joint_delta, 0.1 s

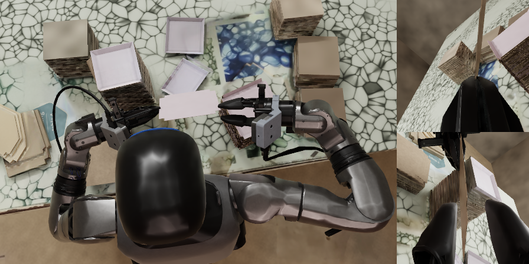R joints 59 -80 -57 -32 46 -45 46, 161 -117 252, 26 94 -23, 72 -3 70, 21. L joints -11 34 -2 -33 -11 -11 -58, 204 16 202, 20 -98 0, -72 -14 -68, 0. Camera -48 -30 948, 25 -4 -97, -17 -99 0

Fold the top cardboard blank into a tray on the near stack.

R484470520461446540425497 L500500500500500500500499
